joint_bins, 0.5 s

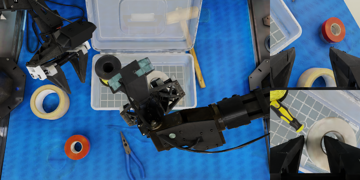R joints 18 23 -3 -34 82 82, -23 -25 146, 58 5 -81, 47 -84 29, 25. L joints 28 -9 39 -50 74 76, -14 165 172, -68 -28 -67, -69 54 48, 41. Camera -138 10 678, 20 0 -98, 1 -100 0

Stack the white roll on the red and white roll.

137 130 116 124 113 91 0 131 159 82 134 145 124 171
